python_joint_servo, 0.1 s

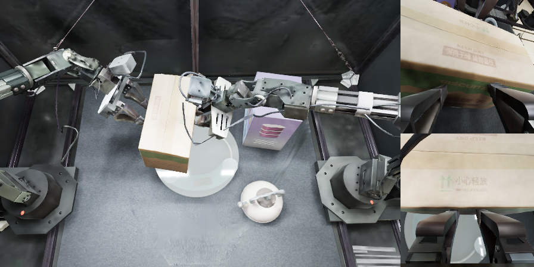R joints -21 2 14 8 34 -18, 162 0 210, 15 63 -76, 99 -15 7, 21. L joints 54 -7 30 -54 64 72, 180 139 214, -32 -71 -63, -93 12 34, 53. Camera -171 8 851, 41 -2 -91, -3 -100 1
right.servo_j([-0.359, 0.036, 0.240, 0.146, 0.595, -0.319])
right.gripper.move(0.021)
left.servo_j([0.939, -0.122, 0.529, -0.946, 1.109, 1.264])
left.gripper.move(0.053)

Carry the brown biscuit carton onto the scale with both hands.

right.servo_j([-0.314, -0.052, 0.321, 0.141, 0.545, -0.304])
right.gripper.move(0.022)
left.servo_j([0.783, -0.105, 0.506, -1.040, 1.016, 1.241])
